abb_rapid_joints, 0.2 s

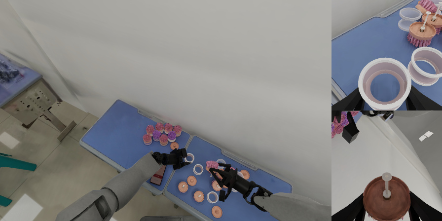R joints -10 -62 73 100 91 -30 -34, 347 -146 257, 57 82 -1, -58 42 70, 50. L joints 18 18 -59 -52 12 -16 34, 452 -72 34, 15 -87 -47, -98 -17 1, 47. Torso joints -100. Base. Camera 161 61 972, 56 -1 -83, -1 -100 0
T_ROB_R: MoveAbsJ [-9.8,-62.4,73.2,99.5,91.1,-30.1,-34.0], vmax, fine, tool0;
T_ROB_R: g_MoveTo 50.0;
T_ROB_L: MoveAbsJ [18.3,17.9,-59.4,-52.3,12.5,-16.4,34.5], vmax, fine, tool0;
T_ROB_L: g_MoveTo 47.4;
Set_torso [-100.0];
Set_base [0.0,0.0,0.0];

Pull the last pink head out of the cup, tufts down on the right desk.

T_ROB_R: MoveAbsJ [-6.7,-64.1,73.4,100.7,84.6,-30.1,-35.0], vmax, fine, tool0;
T_ROB_R: g_MoveTo 44.4;
T_ROB_L: MoveAbsJ [18.7,16.4,-59.6,-48.2,12.4,-18.3,34.5], vmax, fine, tool0;
T_ROB_L: g_MoveTo 38.6;
